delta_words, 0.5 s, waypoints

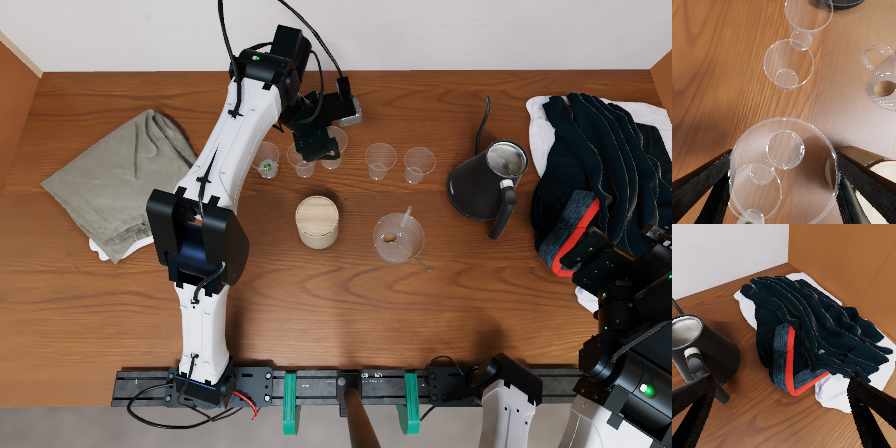R 419 516 139, 50 50 70, 81 0 -58, 95. L -7 626 395, 49 86 10, 22 -1 -98, 69. Camera 786, 0 94 33, 100 0 0

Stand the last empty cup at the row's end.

R tipaway 0 open 1 L right 26 down 51 away 20 tipaway 3 ccw 2 close 3
